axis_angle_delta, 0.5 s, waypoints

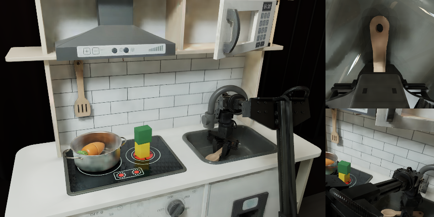R 371 -137 -36, 0 0 -100, -90 -43 0, 16. Camera -196 334 391, 83 -40 -38, -42 -91 3

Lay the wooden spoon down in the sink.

position: 0.0 0.0 -0.6; rotation: 0.38 0.93 0.02 0.3; gripper: 3.6
